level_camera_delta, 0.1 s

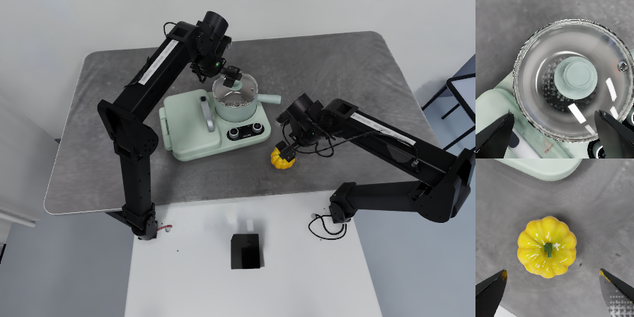R 159 691 401, -19 95 25, 77 -1 63, 76. L -64 597 594, 20 89 40, 88 1 -47, 68. Camera 816, -2 89 46, 100 2 0

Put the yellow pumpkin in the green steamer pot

R499502498497499499495 L508500504497502501499
